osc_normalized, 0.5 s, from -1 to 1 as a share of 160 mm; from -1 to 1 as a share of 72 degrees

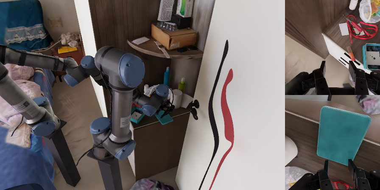R 408 -421 42, 38 14 -92, -85 43 -29, 42. L 304 -91 210, 46 -4 -89, -9 -100 -1, 49. Camera -525 -695 957, 72 31 -62, 40 -92 0

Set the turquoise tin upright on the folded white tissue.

[-0.371, -0.212, 0.007, -0.156, -0.343, 0.190, 0.06, -0.136, -0.721, -0.395, -0.002, -0.001, -0.020, 0.21]
